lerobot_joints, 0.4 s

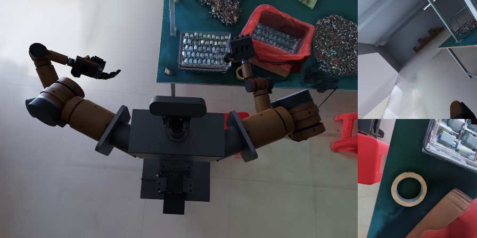R joints 105 -84 -78 -82 19 1 -23, 572 -321 159, 22 6 -97, -90 40 -18, 24, tips -92 -80 143, -94 -112 148, -63 -117 139, -38 -90 42, -19 -109 35. L joints -70 -54 -154 94 -108 -124 -16, 440 519 206, 93 4 -35, 4 -100 0, 151, tips -94 46 167, -183 208 115, -160 232 111, -37 90 43, -18 109 35. Camera -223 -6 1337, 26 0 -97, 5 -100 1
{"right_j1.pos": 104.6, "right_j2.pos": -83.6, "right_j3.pos": -77.7, "right_j4.pos": -81.7, "right_j5.pos": 19.4, "right_j6.pos": 0.8, "right_j7.pos": -22.8, "right_grip.pos": 16, "right_thumb_x.pos": -92.3, "right_thumb_y.pos": -79.7, "right_thumb_z.pos": 142.7, "right_index_x.pos": -94.4, "right_index_y.pos": -112.1, "right_index_z.pos": 147.7, "right_middle_x.pos": -62.6, "right_middle_y.pos": -116.8, "right_middle_z.pos": 139.3, "right_ring_x.pos": -37.6, "right_ring_y.pos": -90.3, "right_ring_z.pos": 41.5, "right_little_x.pos": -18.9, "right_little_y.pos": -109.0, "right_little_z.pos": 34.6, "left_j1.pos": -70.0, "left_j2.pos": -53.6, "left_j3.pos": -154.4, "left_j4.pos": 93.7, "left_j5.pos": -108.2, "left_j6.pos": -124.3, "left_j7.pos": -16.4, "left_grip.pos": 100, "left_thumb_x.pos": -94.3, "left_thumb_y.pos": 46.1, "left_thumb_z.pos": 166.9, "left_index_x.pos": -183.2, "left_index_y.pos": 207.6, "left_index_z.pos": 114.9, "left_middle_x.pos": -159.6, "left_middle_y.pos": 231.7, "left_middle_z.pos": 110.8, "left_ring_x.pos": -36.6, "left_ring_y.pos": 90.4, "left_ring_z.pos": 43.2, "left_little_x.pos": -18.3, "left_little_y.pos": 109.2, "left_little_z.pos": 35.4}

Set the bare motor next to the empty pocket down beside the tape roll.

{"right_j1.pos": 94.1, "right_j2.pos": -102.5, "right_j3.pos": -63.2, "right_j4.pos": -90.9, "right_j5.pos": 12.4, "right_j6.pos": -6.1, "right_j7.pos": -31.4, "right_grip.pos": 15, "right_thumb_x.pos": -92.8, "right_thumb_y.pos": -80.3, "right_thumb_z.pos": 142.2, "right_index_x.pos": -94.7, "right_index_y.pos": -112.6, "right_index_z.pos": 147.9, "right_middle_x.pos": -62.9, "right_middle_y.pos": -117.3, "right_middle_z.pos": 139.6, "right_ring_x.pos": -37.5, "right_ring_y.pos": -90.4, "right_ring_z.pos": 42.0, "right_little_x.pos": -19.0, "right_little_y.pos": -109.2, "right_little_z.pos": 34.8, "left_j1.pos": -70.0, "left_j2.pos": -53.6, "left_j3.pos": -154.4, "left_j4.pos": 93.7, "left_j5.pos": -108.2, "left_j6.pos": -124.3, "left_j7.pos": -16.4, "left_grip.pos": 100, "left_thumb_x.pos": -94.1, "left_thumb_y.pos": 46.1, "left_thumb_z.pos": 166.9, "left_index_x.pos": -182.8, "left_index_y.pos": 207.3, "left_index_z.pos": 115.4, "left_middle_x.pos": -159.2, "left_middle_y.pos": 231.3, "left_middle_z.pos": 111.3, "left_ring_x.pos": -36.6, "left_ring_y.pos": 90.4, "left_ring_z.pos": 43.2, "left_little_x.pos": -18.7, "left_little_y.pos": 109.4, "left_little_z.pos": 34.7}
